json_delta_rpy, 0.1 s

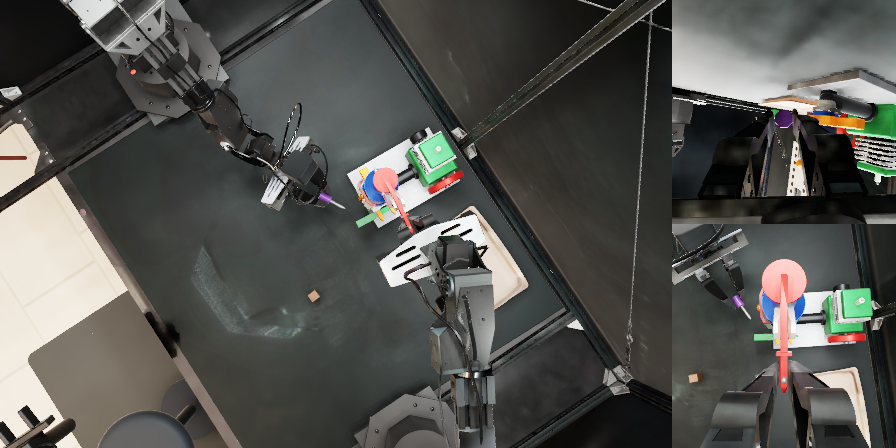R 200 -70 276, 5 35 -94, 99 -12 1, 6. L 119 58 64, 37 -79 -49, 86 49 -13, 14. Camera 92 -31 1059, 2 3 -100, 84 -55 0

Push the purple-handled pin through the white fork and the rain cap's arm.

{"right": {"grip": 0.00}, "left": {"position": {"x": 2.3, "y": -15.3, "z": 22.5}, "rotation": {"roll": -6.9, "pitch": 4.0, "yaw": 4.1}, "grip": 0.00}}
